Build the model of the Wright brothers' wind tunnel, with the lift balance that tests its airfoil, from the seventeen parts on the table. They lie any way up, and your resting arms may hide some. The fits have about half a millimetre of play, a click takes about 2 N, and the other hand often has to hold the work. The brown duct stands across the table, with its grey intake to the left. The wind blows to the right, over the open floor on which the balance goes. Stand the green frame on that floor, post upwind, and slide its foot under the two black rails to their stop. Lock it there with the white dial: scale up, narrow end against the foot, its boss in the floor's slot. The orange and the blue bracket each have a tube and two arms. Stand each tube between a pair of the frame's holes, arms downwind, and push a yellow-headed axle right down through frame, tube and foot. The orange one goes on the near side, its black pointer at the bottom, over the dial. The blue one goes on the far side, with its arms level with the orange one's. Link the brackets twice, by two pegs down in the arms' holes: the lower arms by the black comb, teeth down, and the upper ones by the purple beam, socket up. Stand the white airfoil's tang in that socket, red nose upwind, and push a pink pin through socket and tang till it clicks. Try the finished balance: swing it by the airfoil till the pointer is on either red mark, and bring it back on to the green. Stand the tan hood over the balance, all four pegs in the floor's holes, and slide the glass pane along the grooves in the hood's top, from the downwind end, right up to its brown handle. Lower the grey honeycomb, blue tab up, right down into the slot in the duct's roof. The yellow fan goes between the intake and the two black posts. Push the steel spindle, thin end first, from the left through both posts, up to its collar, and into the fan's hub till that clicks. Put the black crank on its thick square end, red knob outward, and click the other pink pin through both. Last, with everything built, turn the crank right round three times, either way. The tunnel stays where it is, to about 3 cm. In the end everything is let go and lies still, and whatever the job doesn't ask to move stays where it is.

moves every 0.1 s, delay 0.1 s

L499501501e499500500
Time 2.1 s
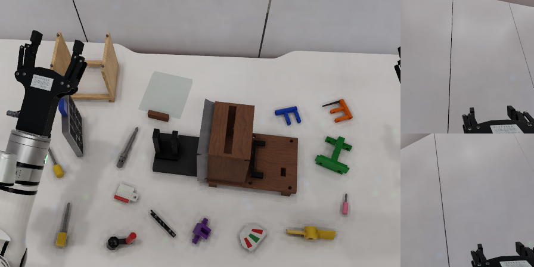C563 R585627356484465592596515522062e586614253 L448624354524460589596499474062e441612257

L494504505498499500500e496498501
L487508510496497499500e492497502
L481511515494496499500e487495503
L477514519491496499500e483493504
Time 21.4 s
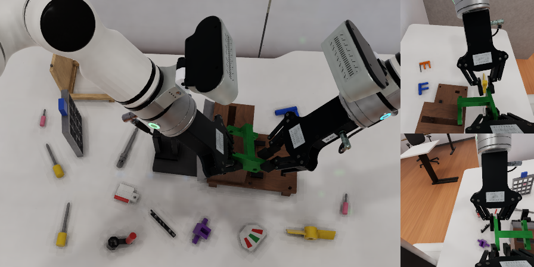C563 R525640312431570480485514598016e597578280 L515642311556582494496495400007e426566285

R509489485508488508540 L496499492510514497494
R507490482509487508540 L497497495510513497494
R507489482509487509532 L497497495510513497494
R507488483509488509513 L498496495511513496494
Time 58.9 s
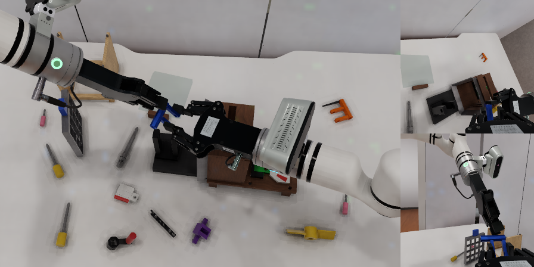C563 R489644333411517541540490591027e584614254 L486640335570571505568436464025e420572280

L504505500
L503506499
L504506500
L503505500499500500500
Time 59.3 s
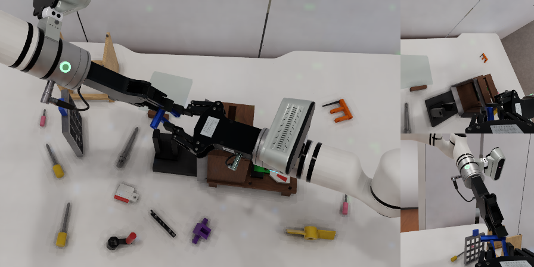C563 R489644333411517541540490591027e584614254 L487642335570571505568436464025e421573280

L501503500
L501501500
L501501500500500500494
L501501500500500500494
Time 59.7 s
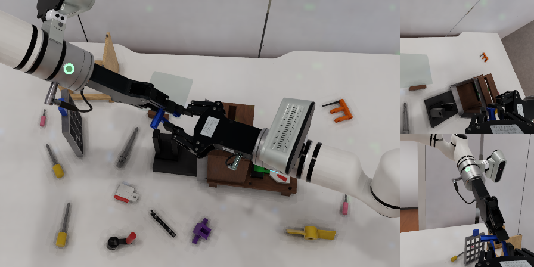C563 R489644333411517541540490591027e584614254 L488643335570571505567435464024e422574280

L500500500500500500476
L499500500500500500479
L499500501500500500490
L499500501500500500490
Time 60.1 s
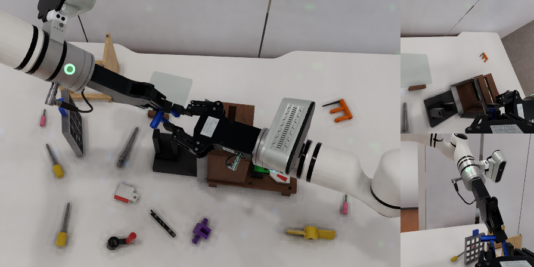C563 R489644333411517541540490591027e584614254 L488643335570571504567435464011e422574280

L499500501500499500490
hold
hold
hold
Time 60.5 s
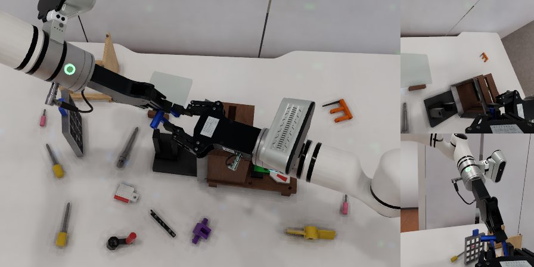C563 R489644333411517541540490591027e584614254 L488643335570571505567435464011e422574280

hold
R500500500500500500514
R500500500500500500510
R500500500500500500506
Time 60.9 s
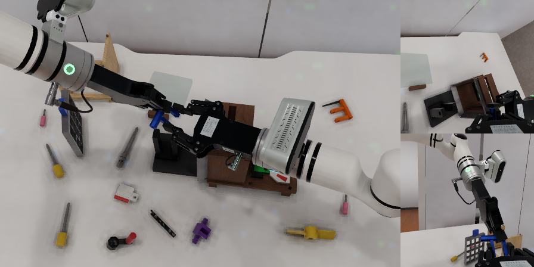C563 R489644333411517541540490591037e584614254 L488643336570571505568435465011e422574280

hold
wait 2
R511498494
R523496489
R531499483499496499500
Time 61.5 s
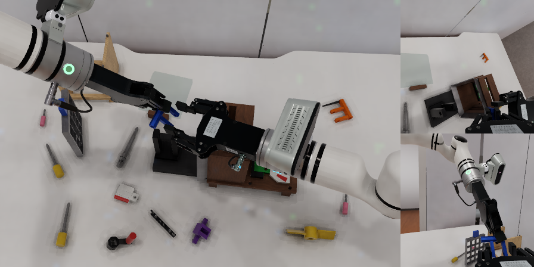C563 R493642331410516541540490591037e588613253 L488643336570571505568435465011e422574280

R531500480497492499500
R530498481497490499500
R530499481497490498500 L504499494504503498490
R529499479497489498500 L508499489507506496490
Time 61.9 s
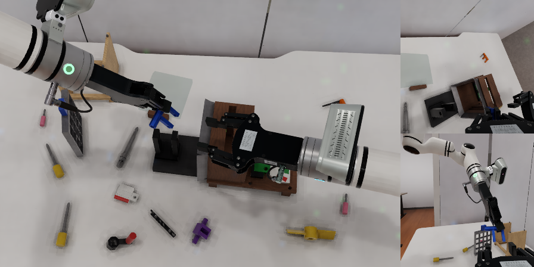C563 R505642323406519528527494596037e596610253 L489643335571570506566436462011e421575279

R529499478497488498500 L507501486507506496490
R519499488498493498500 L504501492504503497490
R518500486498493499500 L505501491504504497490
R522500477497490499500 L509500488507506496490
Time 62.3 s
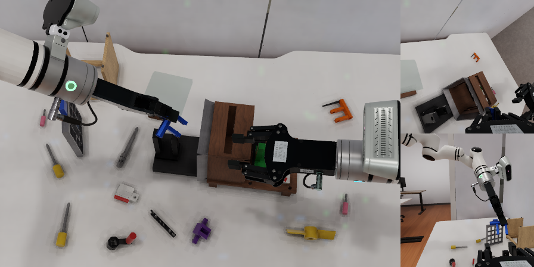C563 R514642315403522514513497599037e601605257 L491642331575566506560437451011e417577275

R526501475496489498500 L512500483508506495490
R516500484498493499500 L506501489504503497490
R514502482498493499487 L505502489505504497490
R516504473497489498487 L510500486509506495490
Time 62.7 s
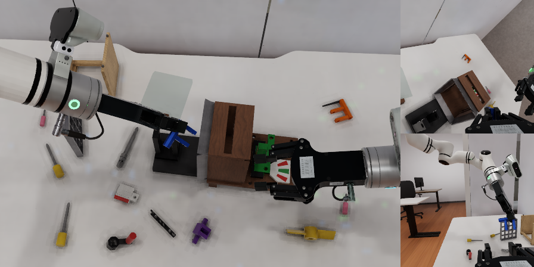C563 R522642306403523500500500600032e603601260 L495642326579561507552440440011e414581270

R518505472496489498493 L511502483508506495490
R503505478497492498500 L512502481510506495490
R488507483498494498500 L515500479512507493490
R490505490499496500500 L515501476513508493490
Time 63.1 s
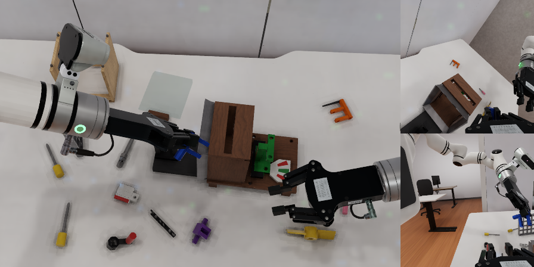C563 R524644297404526487488504599024e602599263 L501641319584553508541448425011e412586264

R497503496 L515501476513507493490
L516500476513507493490
L516501477514506493490
L517500477514506492490
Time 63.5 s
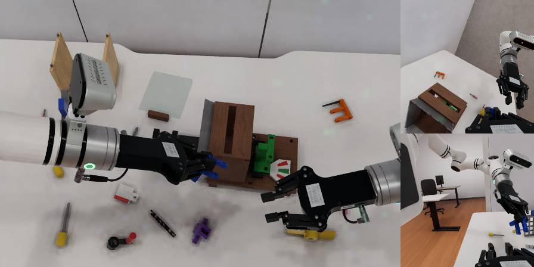C563 R523644296404525486487505599024e601600263 L507641310589544510528464411011e412594255

L516500476513505492490
L510499485507503496490
L509499488506502496490
L510499487510503496490
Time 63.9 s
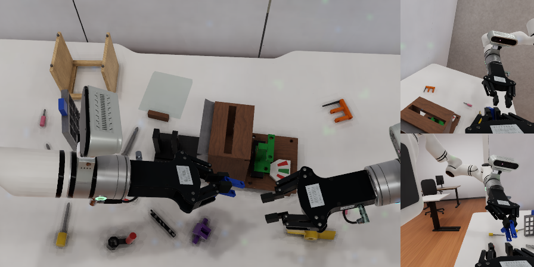C563 R523644296404525486487505599024e601600263 L512641304593536511520477405011e413600248

L511500485508503496490
L507500491504501497490
L506500492504501497490
L506499492505501498490
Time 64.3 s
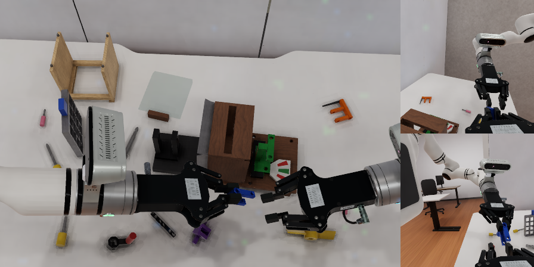C563 R523644296404525486487505599024e601600263 L515641300594531512517486402011e415603244

L506499492504501498490
L505500493504501498490
L505500493503501498490
L505499493504502498490
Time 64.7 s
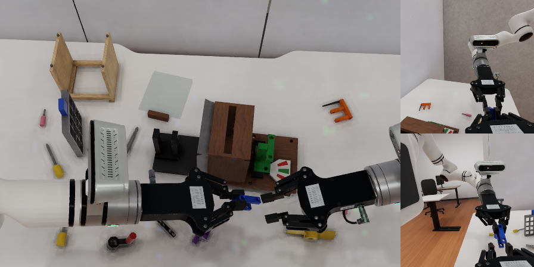C563 R523644296404525486486505599024e601600263 L517641297595528513515492402011e416605241

L505499493504502498490
L503500496
L502500498
hold
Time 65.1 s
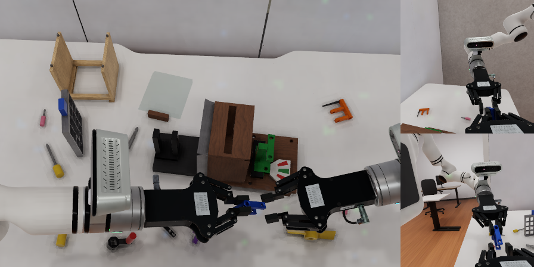C563 R523644296404525486486505599024e601600263 L518640296596526512514495401011e417606239

hold
R494502500
R489504501501500500500
R491502500
R492501499
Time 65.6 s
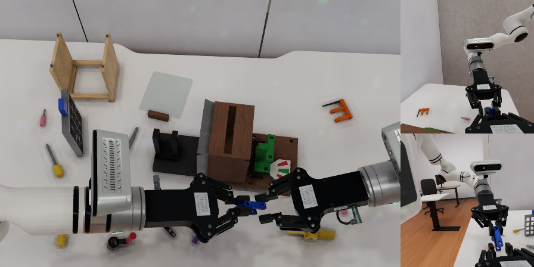C563 R520645296404525486486504599024e600601263 L518640296596526512514495401011e417606239

R492502499
R494503499
R494502499
R493502499
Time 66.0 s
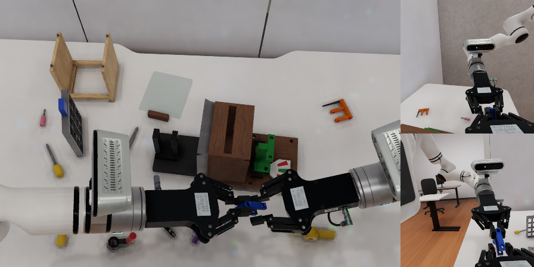C563 R518646296404526486486504599024e599602263 L518640296596526512514495401011e417606239

R493502499
R496502499
R498500500
R498500500
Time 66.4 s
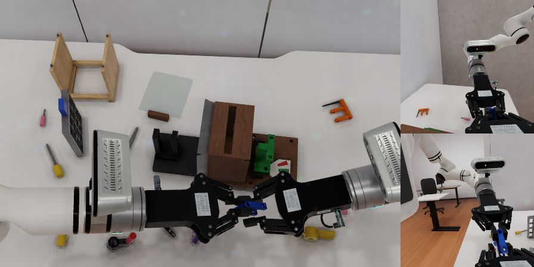C563 R516647295404525486486504599024e599602262 L518640296596526512514495401011e417606239

R499500500500500500493
R499500500500500500493
R500500500500500500478
R501500501500500500481
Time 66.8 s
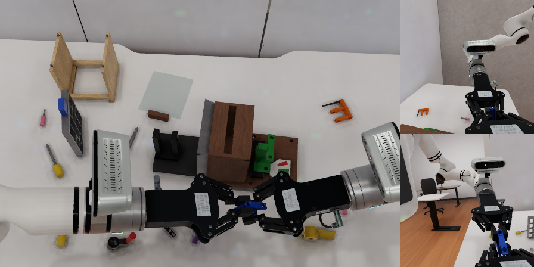C563 R515647295404525486486504599009e599602262 L518640296596526512514495401011e417606239

R501500501500500500492
R501500501501501500492
R501500500501501500492
hold
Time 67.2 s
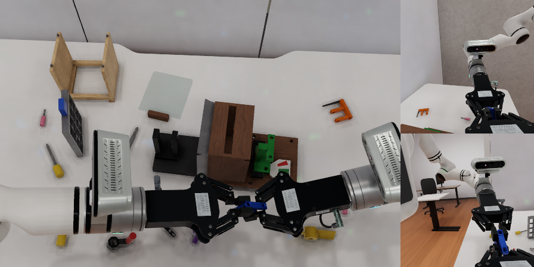C563 R515647295404525486486504599009e599602262 L518640295596526512513495401011e417606239

hold
hold
L499500501500500500514
L499500500500500500510
L500501500500500500507
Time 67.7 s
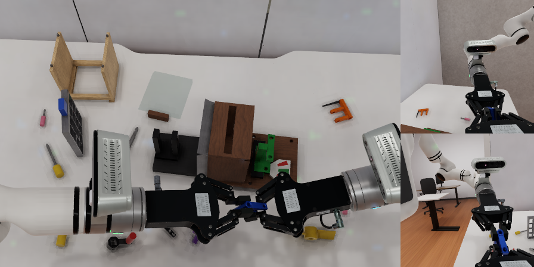C563 R516647295404526486487504599009e599603262 L518640295596526512513495401020e417606239

L500501501
hold
hold
R505506507499505495492 L488496499
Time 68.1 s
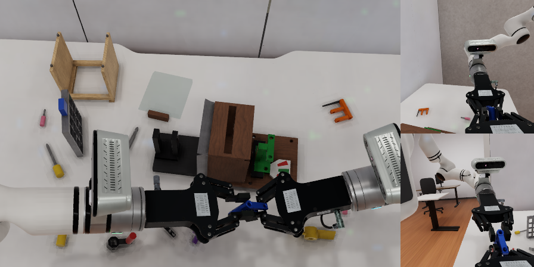C563 R516647295404526486487504599009e601602260 L518640296596526512514495401020e416606238

R512513514498509490492 L475493498
R517517516498511488492 L466501496498494503500
R517517515499512487492 L464508495496489506500
R512511509500508491492 L473509497496491506500
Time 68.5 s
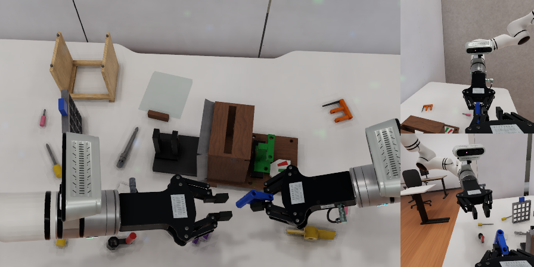C563 R520652302409541500503507600009e607601256 L507639294594529518521493402020e412603232

R513511510500507492492 L474512497496489506510
R515514513498510490492 L469514494496486507510
R512510509499508493492 L474514494496489506506
R512511509500508493492 L475515495496489505500
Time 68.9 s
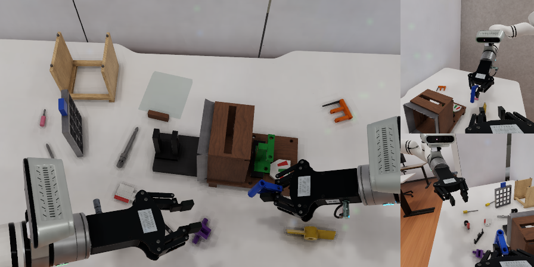C563 R525656307414550510516507598009e612599252 L497643292588537530536490407029e409598218

R514515513499511490492 L471516494496486506500
R511510510500508492492 L476514494497489505500
R511510510500508493492 L476515494497489504500
R514514513499511491492 L471518494496485505500
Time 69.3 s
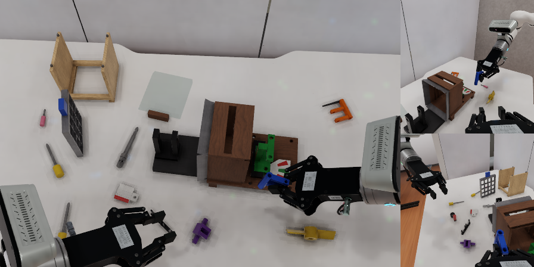C563 R530661312423560521531506595009e615597249 L488649290579544542552489415029e409594207

R511510509500508493492 L477514494497488504500
R511509511501508493492 L477514494497488504500
R514514514500511491492 L472518495497485505500
R510509512501507492492 L479515494497489503500
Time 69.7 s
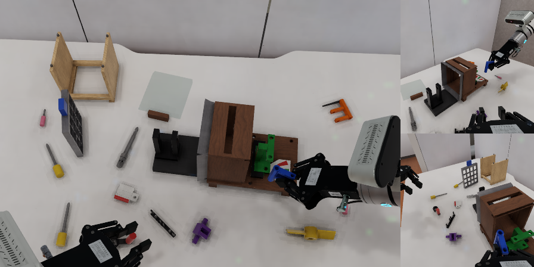C563 R535667317435569532547503588009e617595249 L477655288566551555568490428029e413590196

R510510515502502496492 L482512495498490502500
R514517521 L478514496498488503500
R516520522499502500492 L476516495498487503500
R510520522 L476517495498486503500
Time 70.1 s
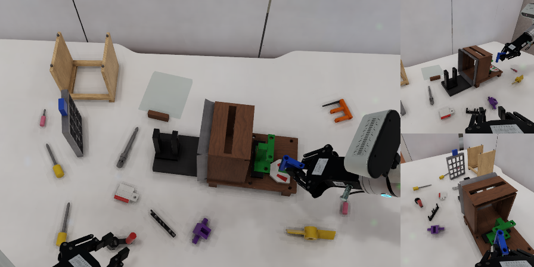C563 R541673325439571535548498588009e614596253 L469661286555555563578491439029e419589188

R508521524 L474519496498485503500
R505518521 L477517496499487502500
R494513515 L476517496499485502500
R485509512 L473520496499483502500
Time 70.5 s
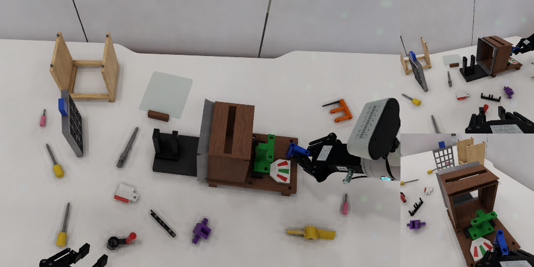C563 R544681334439571535549498587009e607599258 L459667284540557572589494456029e429590182

R486504508 L480516497499487502500
R493501504 L480516499499487501500
R498500501 L475520499500485502500
L480517498500487501500
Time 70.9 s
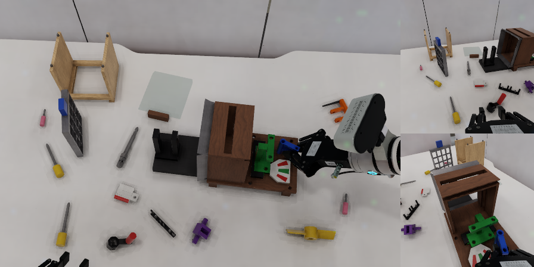C563 R541682336439571535549499587009e603601261 L448675283522559577597497474029e440593179

R498499500 L486514500501488500500
L485514502501489501500
L487514502500489500500
L488511502501491500500
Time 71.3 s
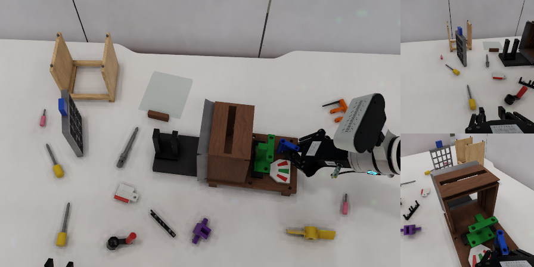C563 R541682336439571535549499587009e603600261 L442681283510559580599499489029e450597180

L493507501500495500500
L498505503500497499500e497502502
L497505505501497501500e495503503
L496507504
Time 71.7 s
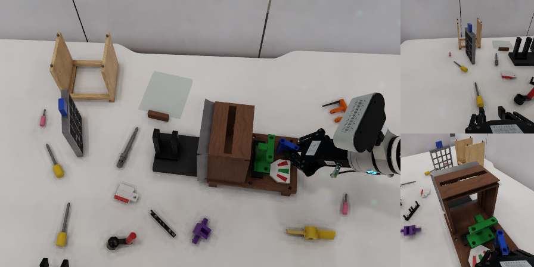C563 R541682336438571535549499587009e603600261 L440684284504558581600500495029e453599181

L497506504500498499500
L498505505500498500500
L498505505500498500500
L498505505500498500500
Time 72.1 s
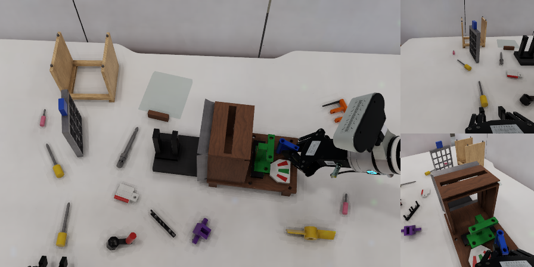C563 R541682336438571535549499587009e603600261 L439686286502558581600499498029e452601183

L498503503
hold
hold
hold
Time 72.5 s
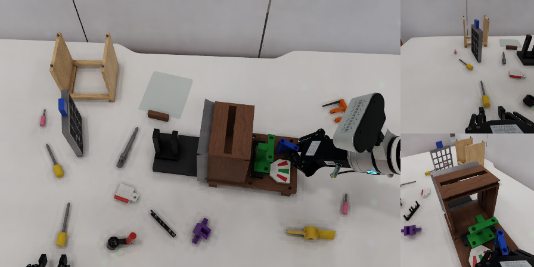C563 R541682336438571535549499587009e603600261 L439686286501558581600499499029e453602184

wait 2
R500500500499501499492
R497500500
R497500502
R496501501
R495501500
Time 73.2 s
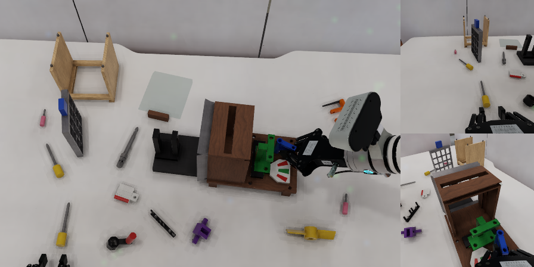C563 R539682336439571535549499587009e603600262 L438686286501558581600499499029e453602184

R495500500
R495500501
R495501501
R495501500
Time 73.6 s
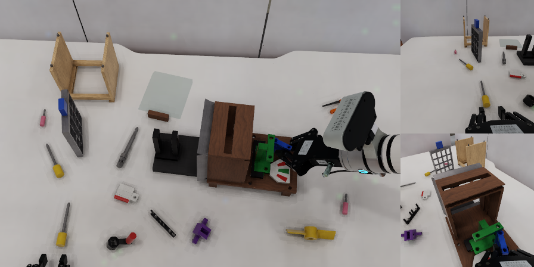C563 R537682336439571535549499587009e602600262 L438686286501558581600499499029e453602184

R496501500
R496500501
R497500501
hold
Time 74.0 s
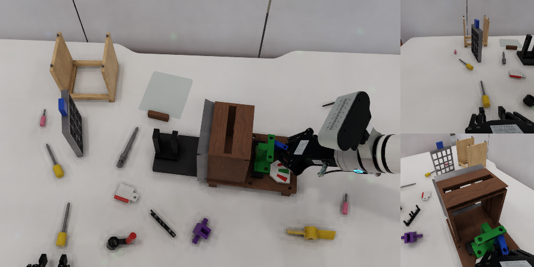C563 R535682336439571535549499587009e601600262 L438687286501558581600499499029e453602184

hold
hold
hold
hold
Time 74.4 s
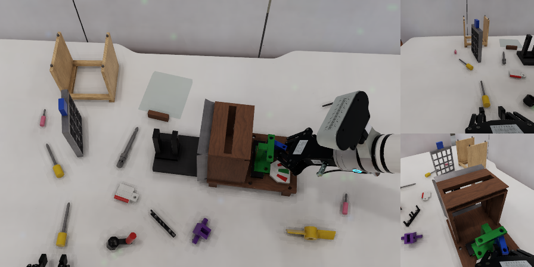C563 R535682336439571535549500587009e601600263 L438687286501558581600499499029e453602184

hold
L501503505
L501507510
L501507513
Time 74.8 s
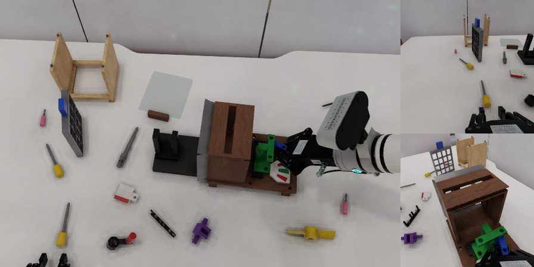C563 R535682336439571535549500587009e601600263 L438688288501558581600499499029e452603185

L501506511
L501504508
L501504507
L501504507
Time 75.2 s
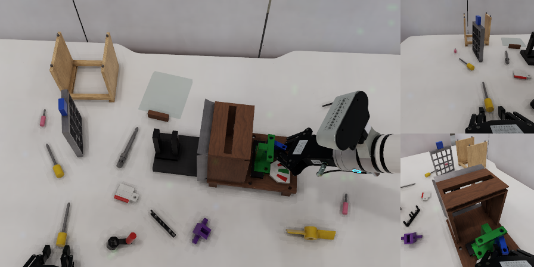C563 R535682336439571535549500587009e601600263 L438690292501558581600499499029e451605188

L501503506
L501503506e493502504
L501502504e492501503
L500501502
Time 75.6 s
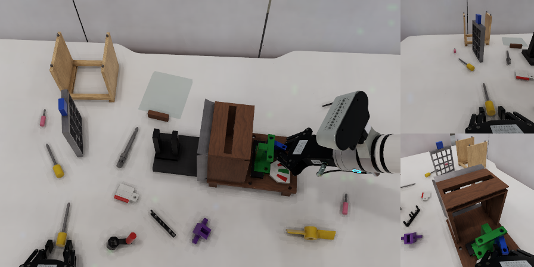C563 R535682336439571535549500587009e601600263 L439691294501558582600499499029e450607190

hold
L500501500501500500494
L500501500501500500494
L503500500500500499473e493498499
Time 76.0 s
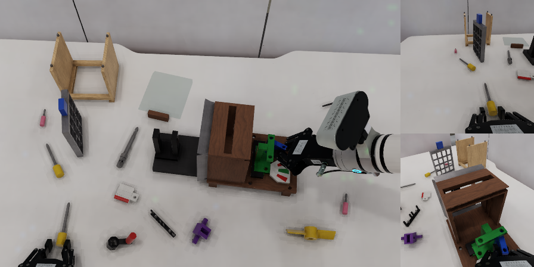C563 R535682336439571535549500587009e601600263 L438692294501557582600500499024e449607190

L501500499500500500475e491497499
L495499500500499501486
L500500500500500500486
L502500500500501500486
